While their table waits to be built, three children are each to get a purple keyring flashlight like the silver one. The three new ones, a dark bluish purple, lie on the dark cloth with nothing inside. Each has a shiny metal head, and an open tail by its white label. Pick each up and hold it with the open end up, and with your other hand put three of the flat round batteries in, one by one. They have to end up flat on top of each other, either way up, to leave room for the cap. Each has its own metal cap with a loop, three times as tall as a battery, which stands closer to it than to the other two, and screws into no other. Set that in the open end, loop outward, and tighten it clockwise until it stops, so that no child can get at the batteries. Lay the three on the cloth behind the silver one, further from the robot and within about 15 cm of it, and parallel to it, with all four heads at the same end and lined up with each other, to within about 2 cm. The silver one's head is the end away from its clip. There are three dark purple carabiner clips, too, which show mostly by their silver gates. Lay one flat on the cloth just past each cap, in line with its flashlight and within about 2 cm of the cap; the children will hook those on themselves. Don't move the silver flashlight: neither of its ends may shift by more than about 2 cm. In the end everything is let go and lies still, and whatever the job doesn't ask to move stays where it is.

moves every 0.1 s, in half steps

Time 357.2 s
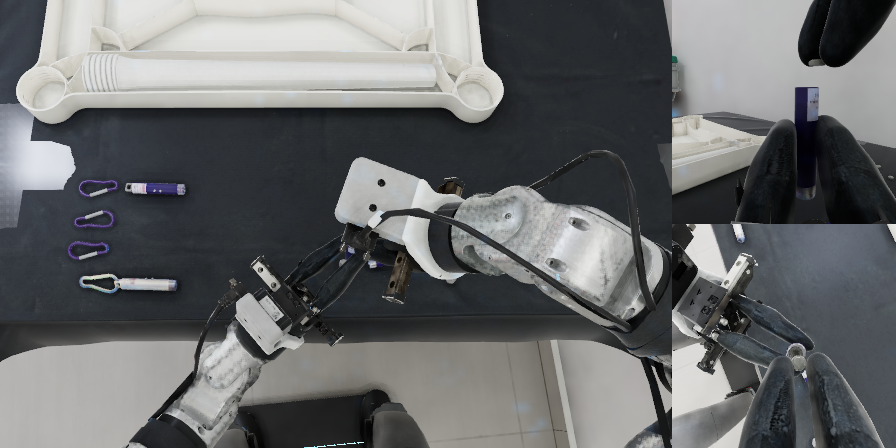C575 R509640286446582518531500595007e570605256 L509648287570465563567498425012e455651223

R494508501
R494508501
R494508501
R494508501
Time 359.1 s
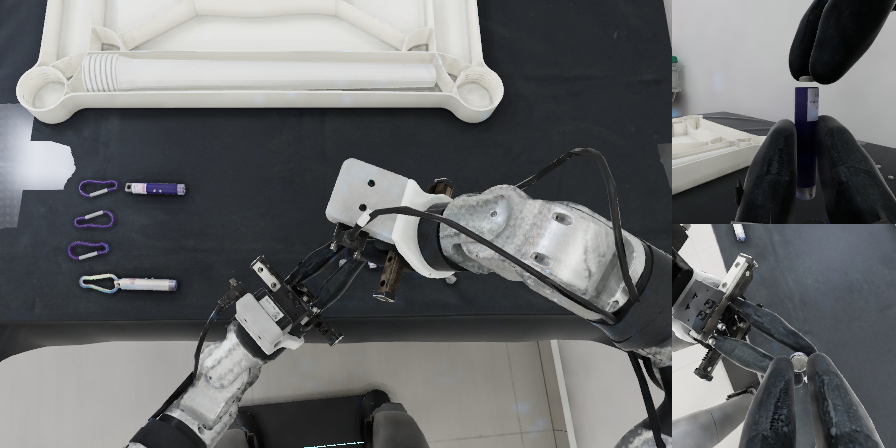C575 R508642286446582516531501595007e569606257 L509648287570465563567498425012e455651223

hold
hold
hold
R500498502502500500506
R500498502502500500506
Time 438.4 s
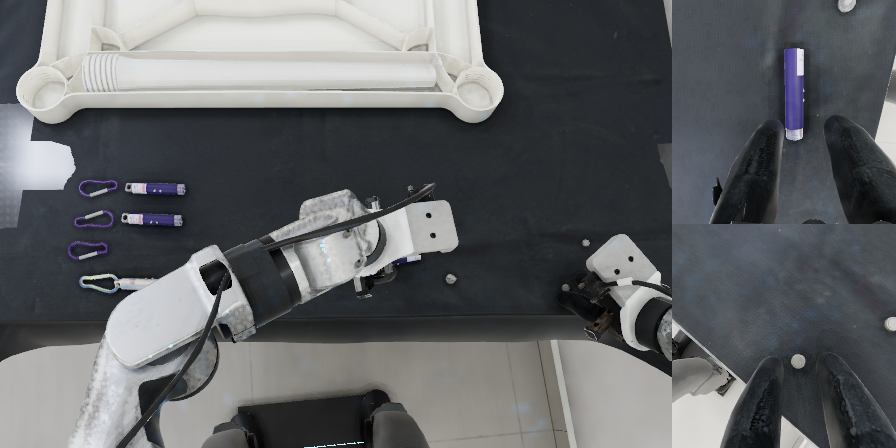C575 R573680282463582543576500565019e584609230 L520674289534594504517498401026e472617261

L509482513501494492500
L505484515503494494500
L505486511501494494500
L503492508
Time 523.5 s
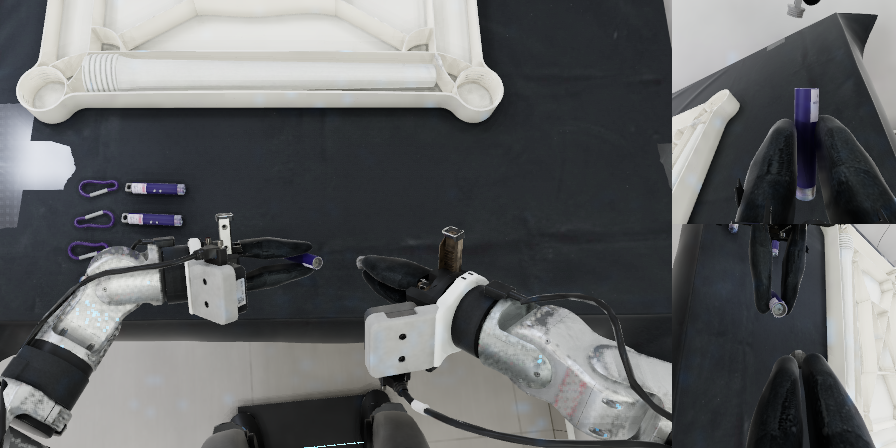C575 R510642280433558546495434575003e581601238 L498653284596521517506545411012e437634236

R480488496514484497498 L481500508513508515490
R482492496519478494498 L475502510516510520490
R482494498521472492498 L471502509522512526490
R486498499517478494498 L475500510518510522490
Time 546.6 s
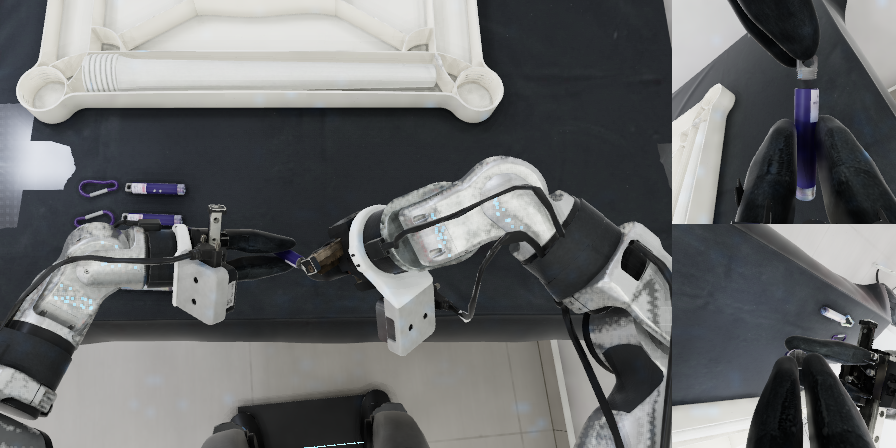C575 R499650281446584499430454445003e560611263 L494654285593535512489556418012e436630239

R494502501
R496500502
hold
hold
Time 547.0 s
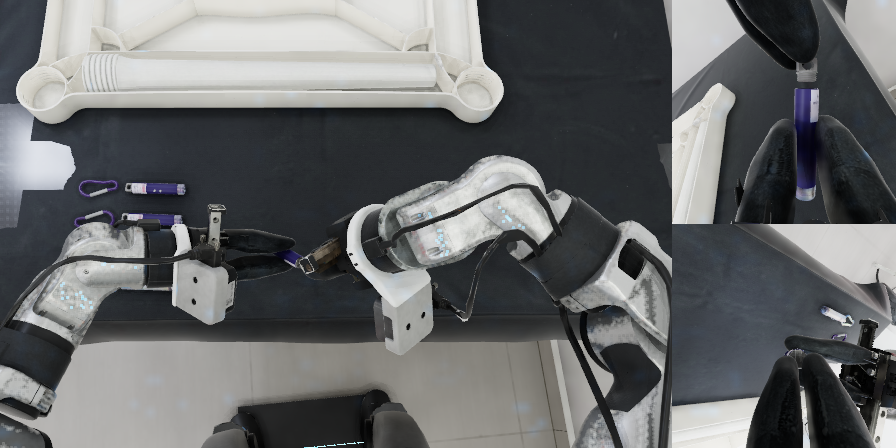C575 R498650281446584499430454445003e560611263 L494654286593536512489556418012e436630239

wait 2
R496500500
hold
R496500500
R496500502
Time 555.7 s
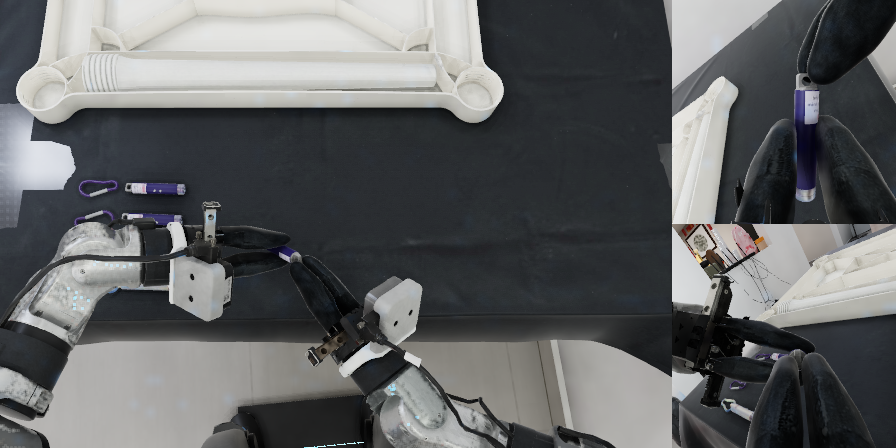C575 R495651284441504581572549550003e565645229 L492655287592536514491556417012e435630239

R495494489467520525498e473524471 L503502494
R495494491467520525498e469526471 L503502494
R497494492478512518498 L503502494
R497494492491504509498 L503502494
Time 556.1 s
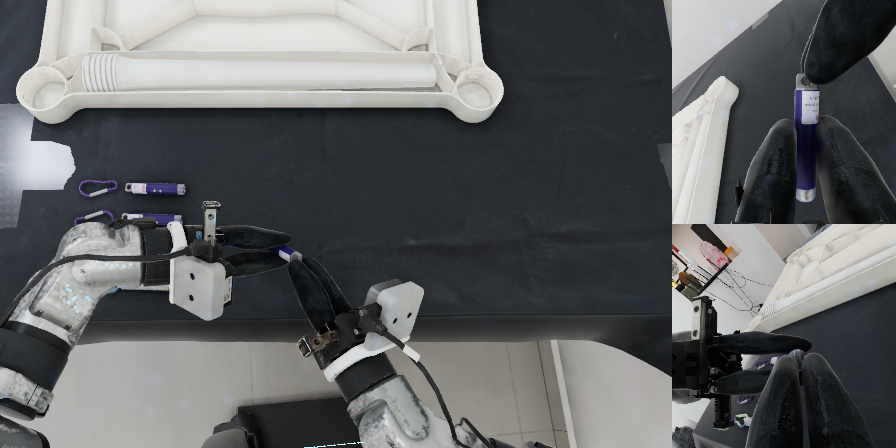C575 R496651284451512586571563531003e561648225 L493655287592536514491555417012e435630239

R497494490 L503502494
R495494489 L501502494
R495496489 L501502494
R495496489 L501502494
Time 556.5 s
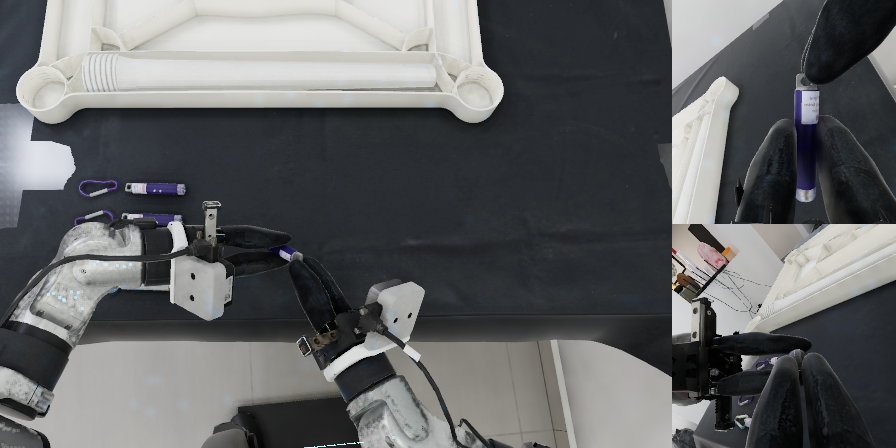C575 R496651284451513586571564530003e561649225 L493654287592536514491556417012e435630239

R495496489 L501502494
R495496489 L501502494
R495496489 L501502494
R495496489 L501502494
R495496489 L501502494
R495496489 L501502494
R495496489 L501502494
R495496489500496504517 L501502494
R495496489500496504517 L501502494
R495496489502496504511 L499502494
R499502492 L498502496
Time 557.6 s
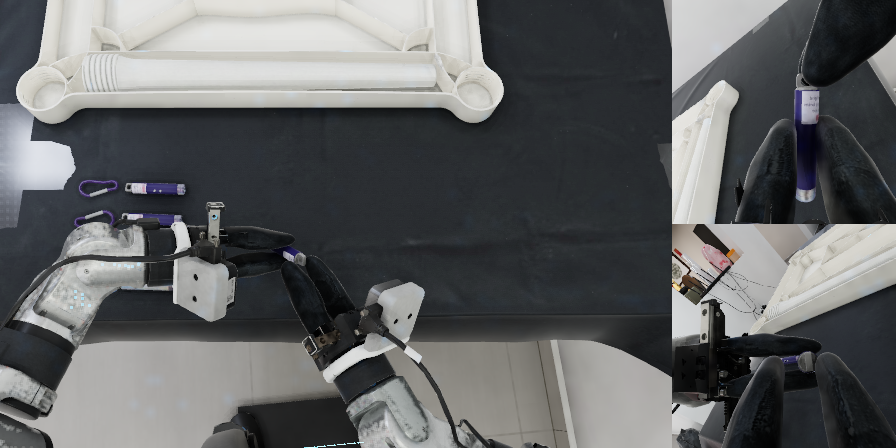C575 R495649284450511586569565532017e561649225 L494654286593535514491556417012e436630239

R499504492 L498502496
R499506494 L498502496
R499504494
R499506494
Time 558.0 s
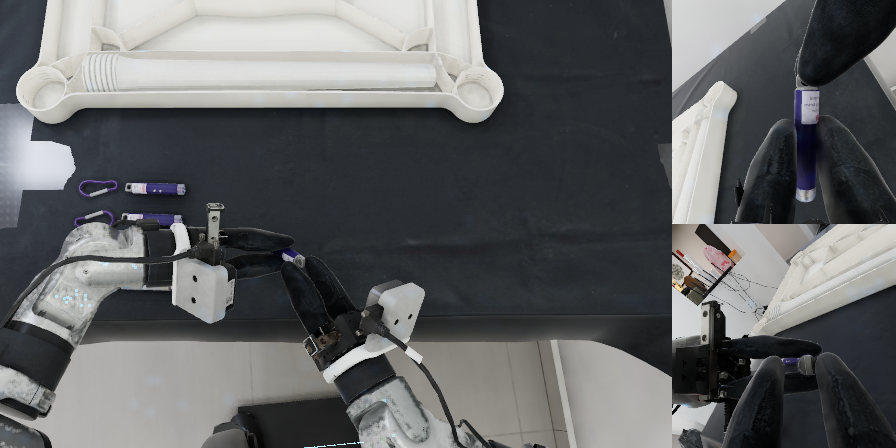C575 R495649284450511586569565532017e561649225 L493654286593536513490556418012e436630239

R499504494
R505500488
R514494483
R520488480
R524486478 L495502506
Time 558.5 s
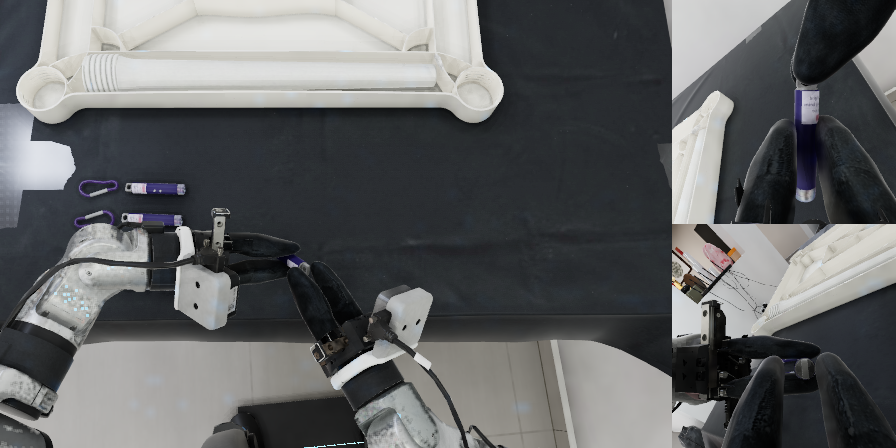C575 R497649282450511586569565532017e563648224 L495654284593535510487557419012e436631239

R524482478 L491506511498494502490
R522478480 L489508513498494502490
R513482487 L491506511498494502490
R507488493 L495502506
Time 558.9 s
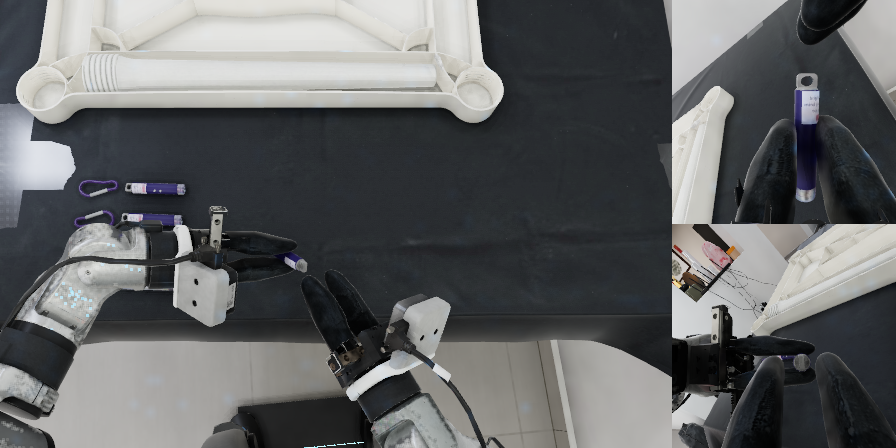C575 R500647280450512586570564532017e567645222 L494655285593535511489556418012e436631239

R503494494 L498498504
R503494494
R503494494
R503496494
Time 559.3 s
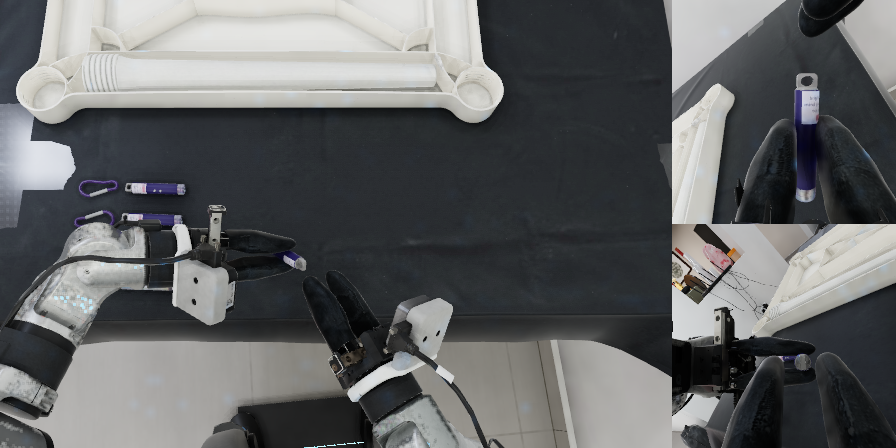C575 R500646279450512586569565531017e567645222 L494655285593535511489556418012e436631239

R500498496
hold
hold
hold
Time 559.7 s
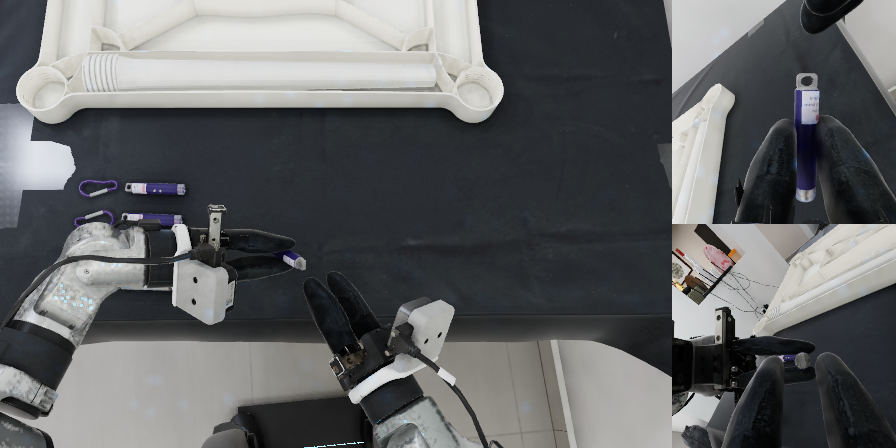C575 R501646279450511586569565532017e567645222 L494654285593535512489556418012e436630239

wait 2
R512496497 L491500505500494500490
R523494494 L483500512498490500490
R531490493 L476500518496486500490
R533488495 L474504518496484500490
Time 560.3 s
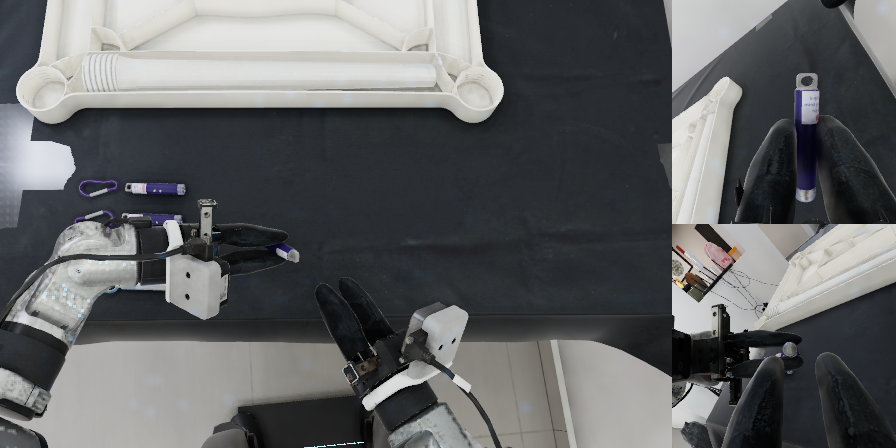C575 R504645277449512585569565532017e571642220 L491654288592535516493556417012e435630239

R532486497 L470506519494482499490
R534488497 L470506519494482499490
R522490500 L481504512496488500490
R524490498 L481504512496488500490
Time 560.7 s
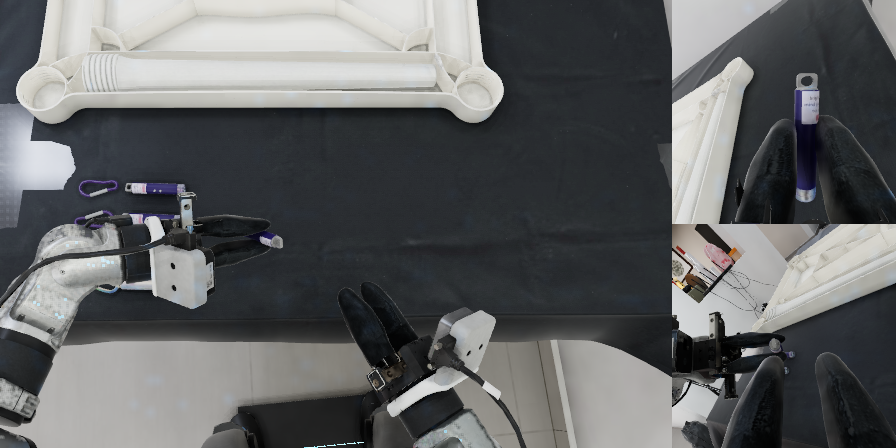C575 R509644276449512585569565532017e575637219 L487654290591535523501554416012e433629238

R526490498 L479504514496486500490
R535490495 L474504518496484500490
R532486497 L472504517496484500490
R534486497 L472504517496484500490
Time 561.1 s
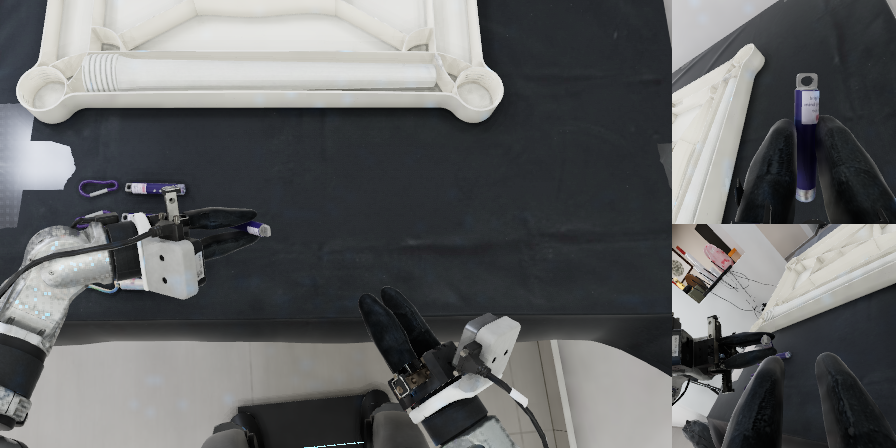C575 R514642275449512585569565532017e579631217 L484653293589535530508553416012e433629237

R534486497 L470506519494482499490
R524490500 L479506512496488500490
R512492503 L477506514494486499490
R504496504 L472506515494482499490
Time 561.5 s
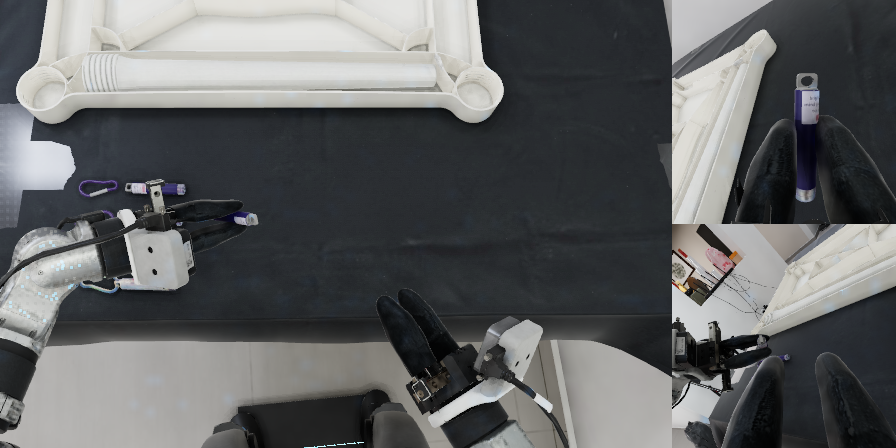C575 R517641274449511585568565532017e581627216 L481653295587535535513552415012e432628236

R504500502 L466506521494476499490
R504500502e503494510 L468506519494476499490
R504500502e503494512 L477504514496482500490
R502504502 L477504514494480499490
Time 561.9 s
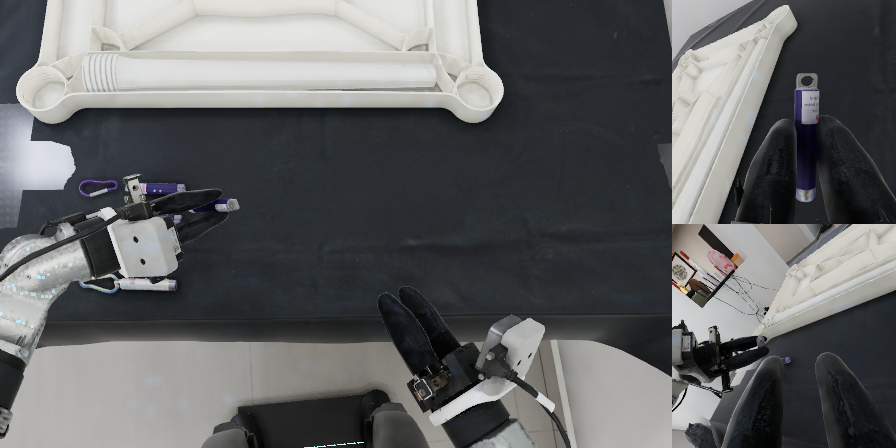C575 R517640275449510585568566533017e582626218 L475654299581536546526549417012e430627234

R502506500 L472504515494476499490
R502504500 L468506517494472499490
L475504514496478500490
L475504514494478499490
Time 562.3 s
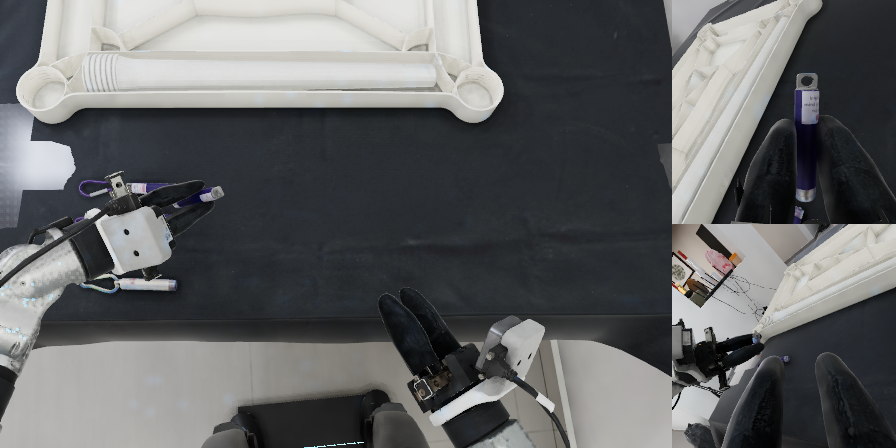C575 R517641275450511586568566532017e582626218 L471654302574537556537547420012e428627232

L470504515494474499490
L468506517492470501490
L466508517492466501490
L466508517490462499490
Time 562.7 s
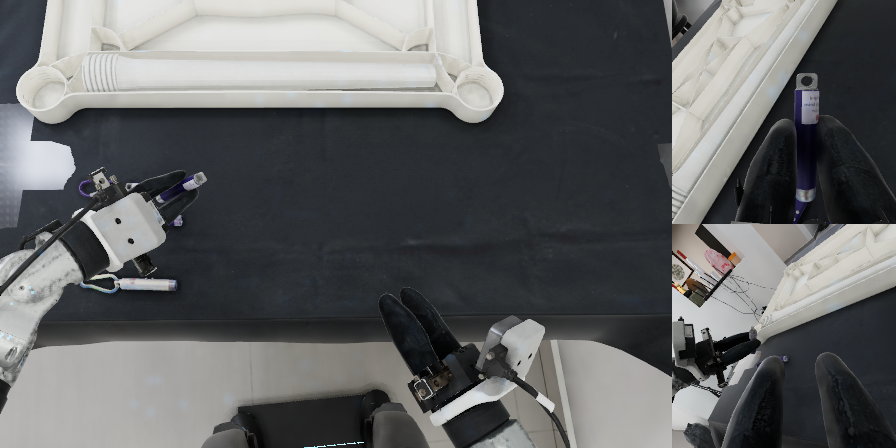C575 R517641275450511586569566532017e582626218 L466655305563540567551544426012e427625230

L471508511492468499490
L471508511490466499490
L469508511490460501490
L467510509488454499490
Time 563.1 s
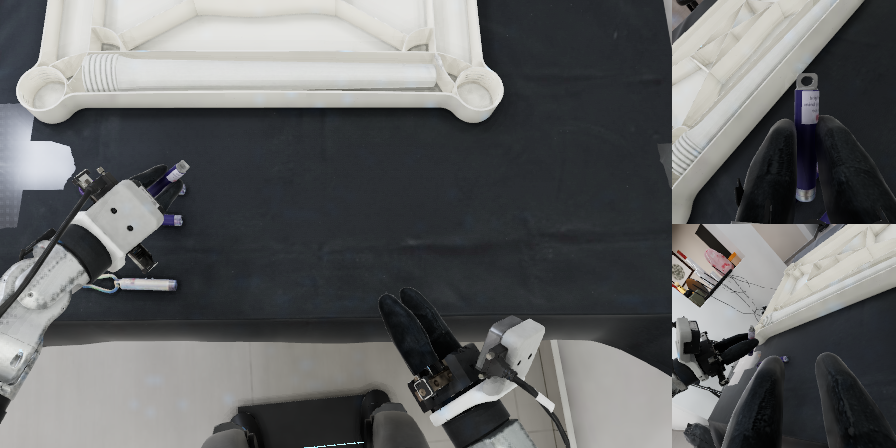C575 R517641275450511586569565532017e582626218 L461656307547543577567539437012e426625228

L469512505488454499490
L470512503486454499490
L472512501486452501490e508520499
Re501496510 L474514500486452499490e514526503
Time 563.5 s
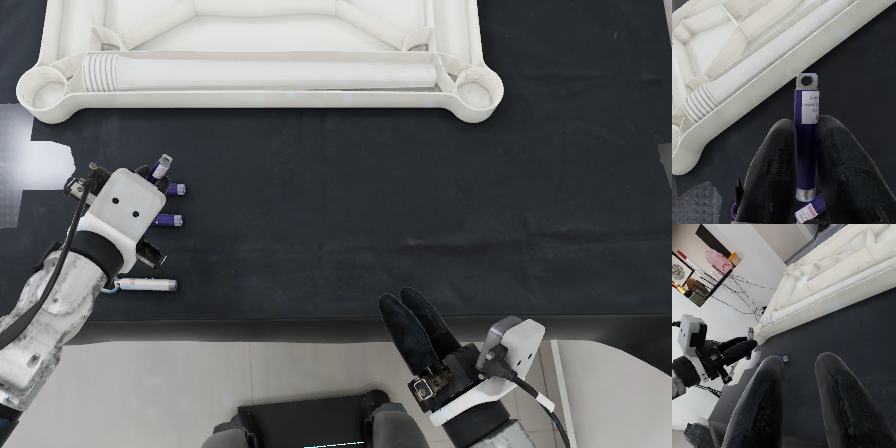C575 R517641275450511586569565532017e582626218 L457657308525549583583534455012e427626228

Re501496512 L474512500486454499490
L470510499486454499490
L476512498486454499490
L478510496488454497490
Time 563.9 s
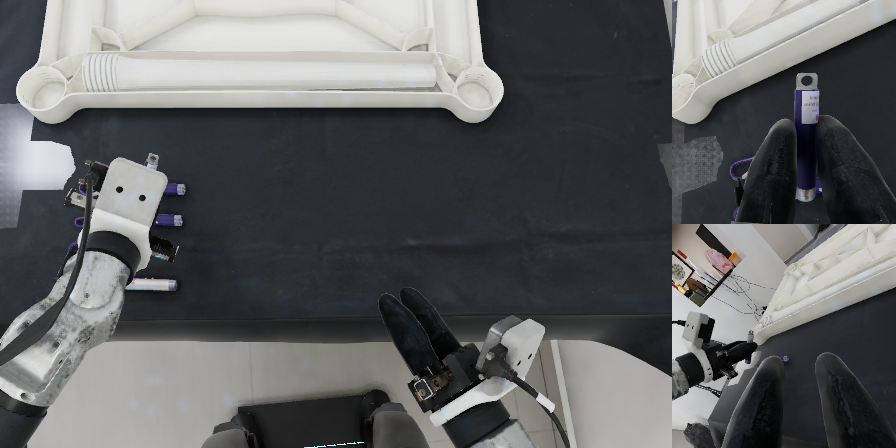C575 R517641275450511586569565532017e582626219 L454659308503556583593529477012e430631230

L478512494488454497490
L479512492488454495490
L481512490487454493490
L479514488487452493490
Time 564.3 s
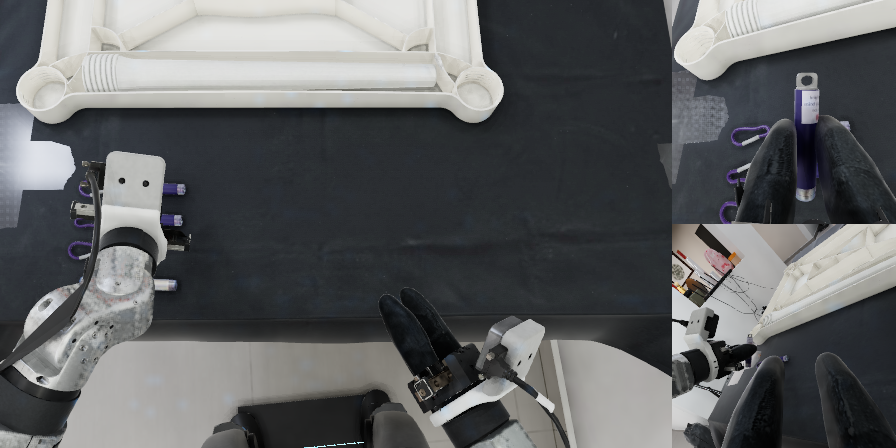C575 R517641275450511586569566532017e582626219 L452661307484561577597524501012e437636234

L481514488487454493490
L483514486487454493490
L483514486487454493490
L485514487487454493490
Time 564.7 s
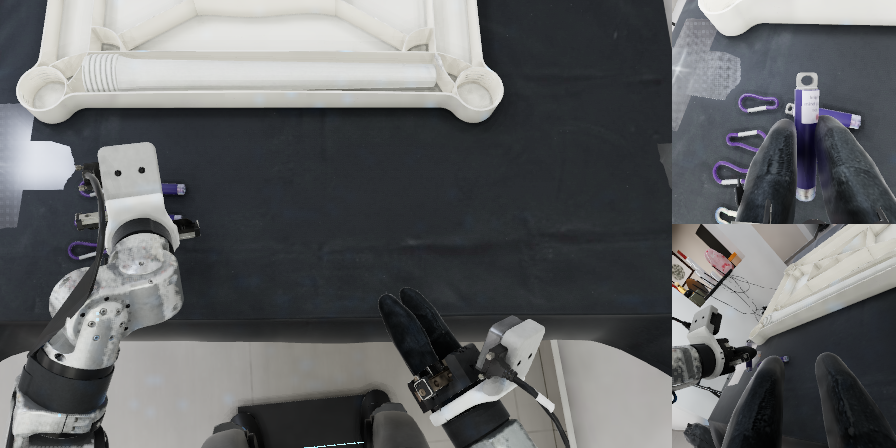C575 R517641275450511586569565532017e582626219 L450663305468568566595519526012e445641237

L485516487487454493490
L487516485489454491490e555516515
L490516483489454489490e555514513
L490514483491456491490
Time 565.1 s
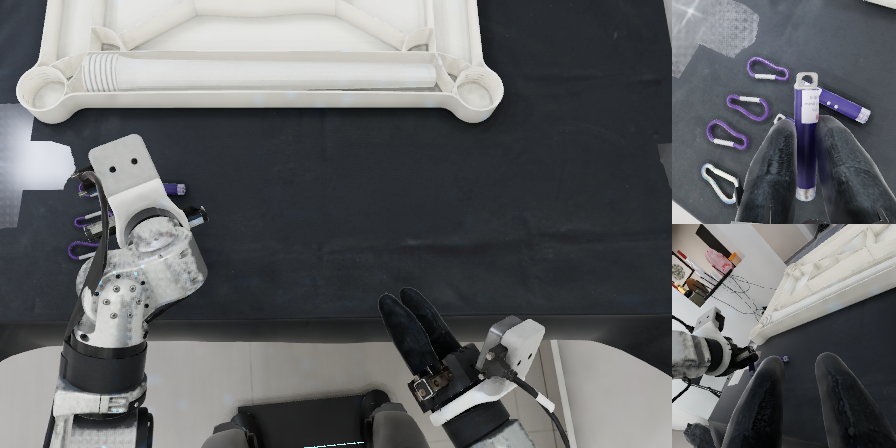C575 R517641275450511586569565532017e582626220 L449665303458576551586514549012e455643240

L483512484493454493490
Re501496510 L492514483495454489490
Re501496512 L494514483495454489490
L492512481495456489490
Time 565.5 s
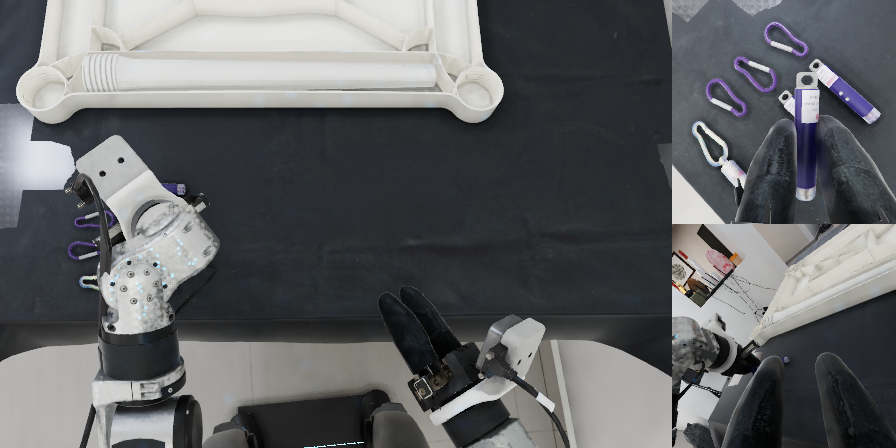C575 R517641275449511586569565532017e582625221 L449667301455582536570508571012e465644242

L482510480495456493490
L492512479497456490490
L494510481499456490490
L498510484499458490490
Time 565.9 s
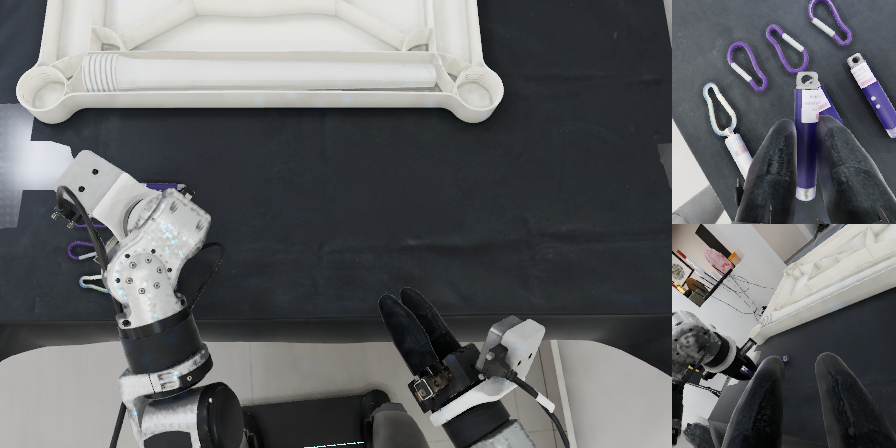C575 R517641275450511586569565532017e582625221 L447670297455587521548503587012e473642244

L498508484499458490490
L502508484499458490490
L502508484499458490490
L499508486499460492490
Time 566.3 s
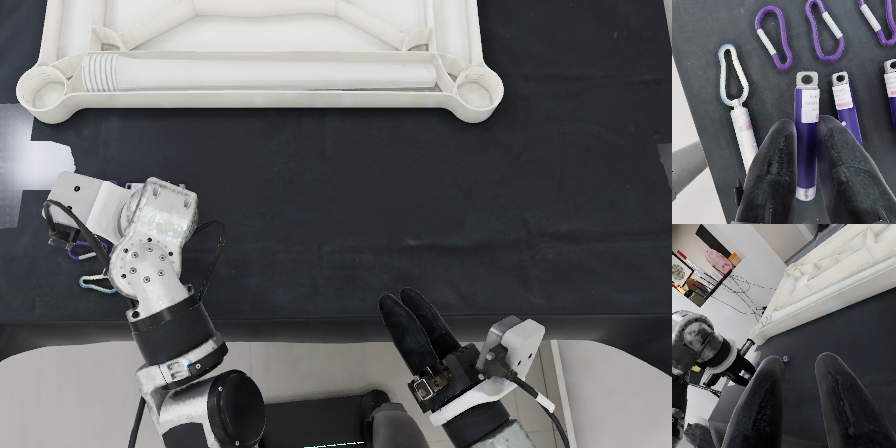C575 R517641275450511586569565532017e582625221 L447673294461592509523500597012e477640246

L501506486499464492490
L503502492498476498490
L502502498498486502490
L502502502500494504490e518486506
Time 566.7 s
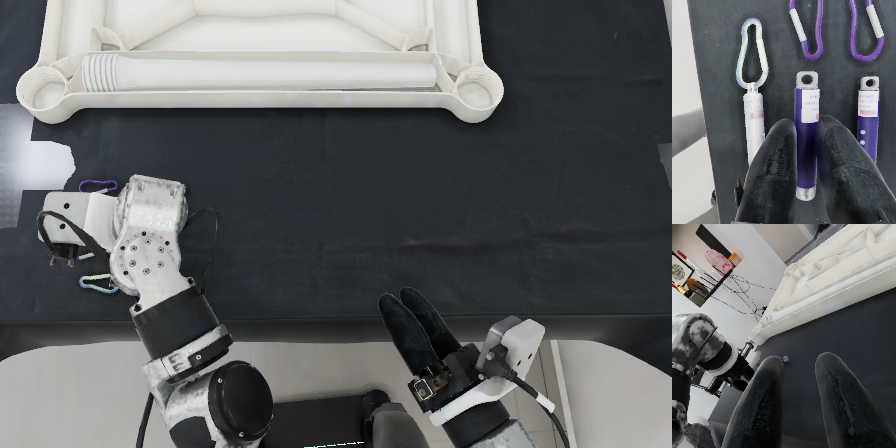C575 R517641275450511586569565532017e582625221 L447675291466594501505501600012e479638247

L502500504502498504490e522486506
L500500504501498506490
L496500504501498508490
L499496508501502508490
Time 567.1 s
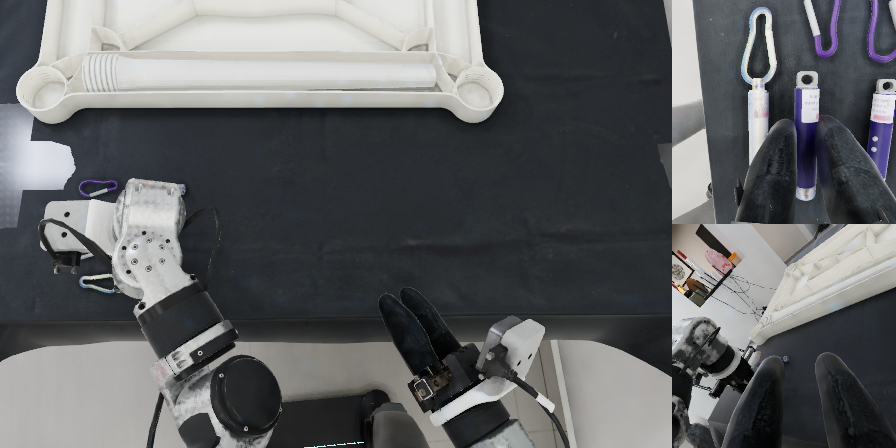C575 R517641275450511586569565532017e582625221 L447677290468595498500502600012e481636248

Re501496510 L503494512501506508490
Re501496512 L503494512501506508490e516486505
L501494512503506508490e518484506
L499494508501506510490
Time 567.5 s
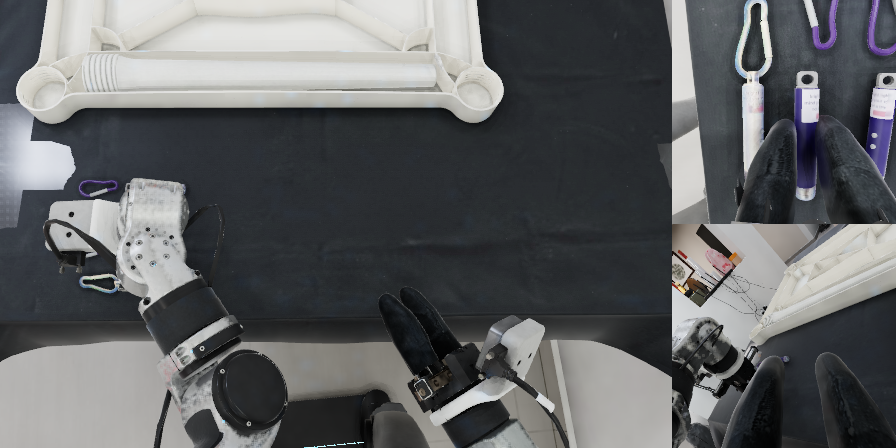C575 R517641275449511586569565532017e582625222 L448679290469595498500502600012e483635249

L495494508501508510490
L497490512503508510490
L499490514503508510490
L499492512501508510490e510490505
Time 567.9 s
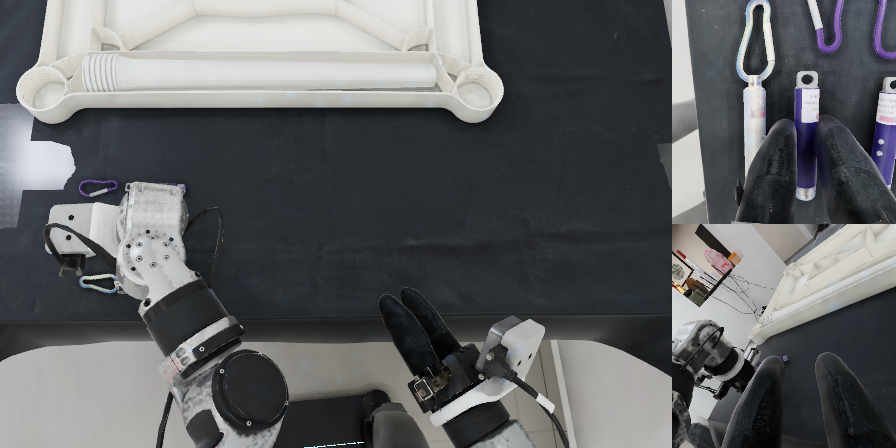C575 R517641274450511586569565532017e582625222 L447680290468595499500501600012e483635249

L501494512501508510490e512488505
L499494510501508508490
L499494510501508508490
L501490514501508510490
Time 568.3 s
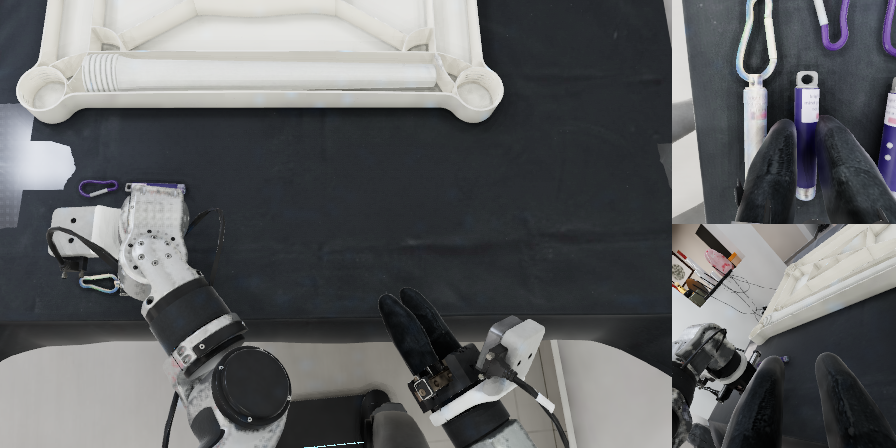C575 R517641275450511586569565532017e582625222 L448681290469595498499502600012e484634249

L499490514501508510490
L499488514503508510490
L497486514503508510490
L499486514503508510490e508492503
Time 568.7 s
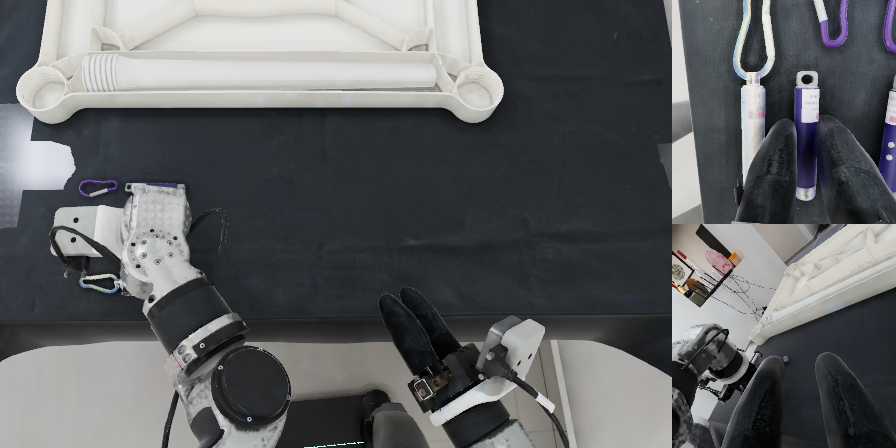C575 R517641275450511586569565532017e582625222 L448682290468595498500502600012e484634249

L497484512503508510490e508492503
L497486512501508510490
L497484512501508510490
L499486512503506508490
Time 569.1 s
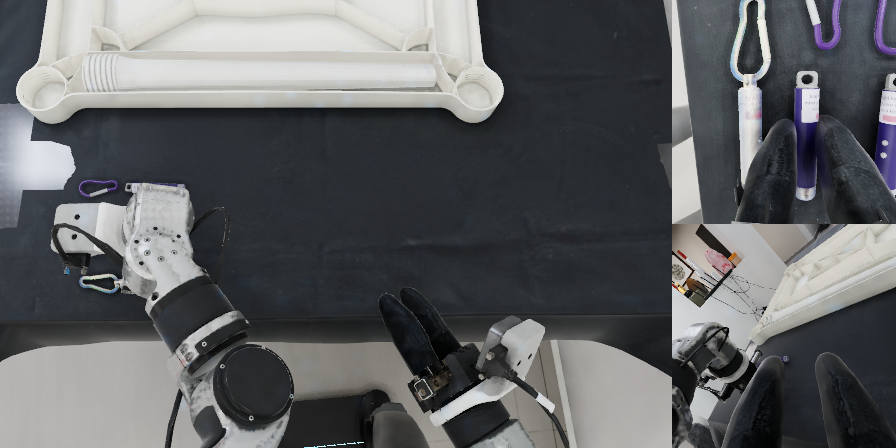C575 R517641275450511586569565532017e582625222 L448681290466594499502502600012e484633250

L499490508502504504490
L499494506
L498496504
L500496504
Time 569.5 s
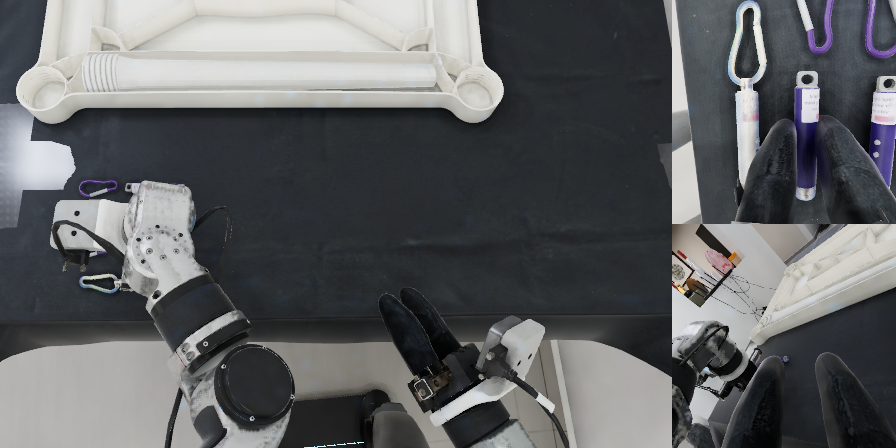C575 R517641275450511586569565532017e582625222 L447680291465594499503502600012e485633250

hold
hold
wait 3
L500504500
L498508502
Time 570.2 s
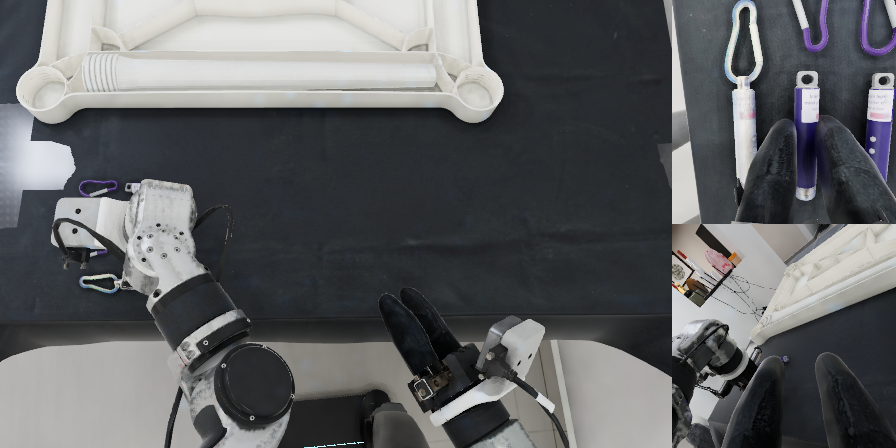C575 R517641275450511586569565532017e582625222 L448680292465594500503501600012e484633250

L498510502
L498512502
L498510498
L498508496
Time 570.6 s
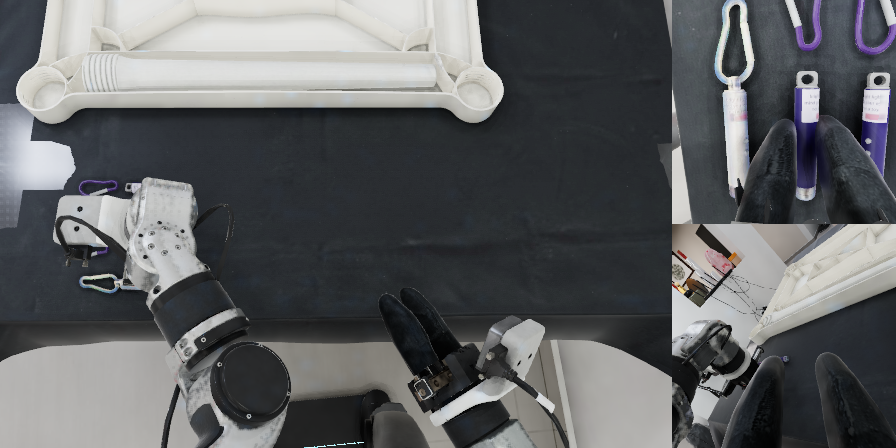C575 R517641275450511586569565532017e582625222 L448681292465594500504501600012e484633250

L498506496500498500514
L498506496500498500511
L499506494500498500508
L499506494
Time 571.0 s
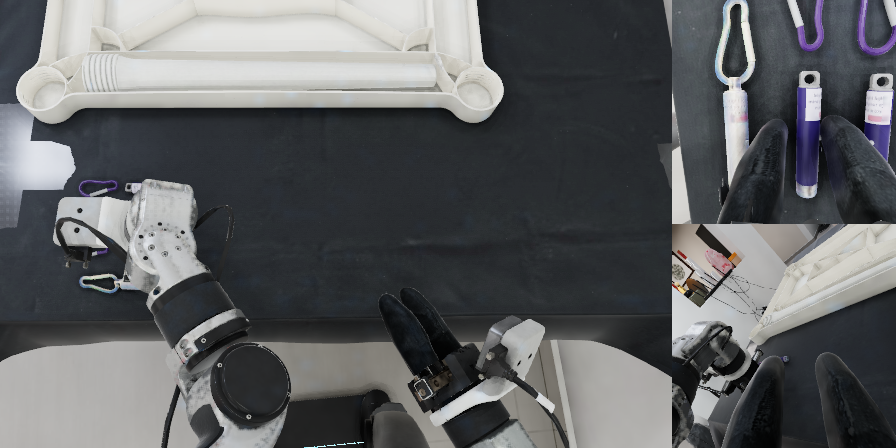C575 R517641275450511586569565532017e582625222 L448681292465594500503501600022e484633250

L498504496
hold
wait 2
L502488500
L506476501
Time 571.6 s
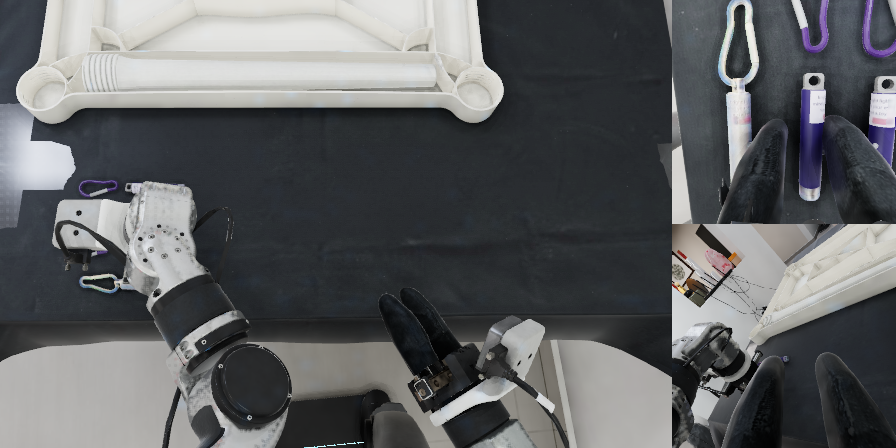C575 R517641275450511586569565532017e582625222 L447681292465594500502501600022e484633250

L510468501
L512464501
L512464501500502502500
L512464503e521474508
